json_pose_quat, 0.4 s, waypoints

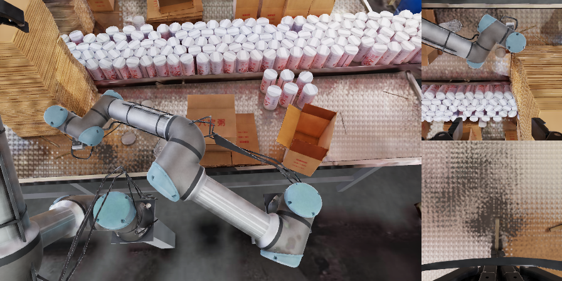R 387 519 14, 24 1 -97, -4 100 0, 3. L 316 432 652, 50 0 -86, 0 100 0, 88. Camera -190 -13 1020, 47 0 -88, -5 -100 -2
{"right": {"position": [0.387, 0.519, 0.014], "rotation": [0.122, -0.020, 0.992, 0.001], "gripper": 0.003}, "left": {"position": [0.316, 0.432, 0.652], "rotation": [0.261, -0.002, 0.965, -0.001], "gripper": 0.088}}

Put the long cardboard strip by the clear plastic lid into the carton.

{"right": {"position": [0.386, 0.518, 0.027], "rotation": [0.122, -0.021, 0.992, 0.001], "gripper": 0.000}}
